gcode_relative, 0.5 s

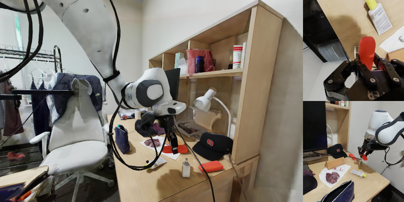R 623 -84 124, 25 -14 -96, 49 87 0, 39. Camera 292 -400 394, 54 83 -14, 84 -55 3

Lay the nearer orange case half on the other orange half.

G91 G1 X61.2 Y-3.0 Z3.3 A0.1 B0.3 C2.5 S0.0
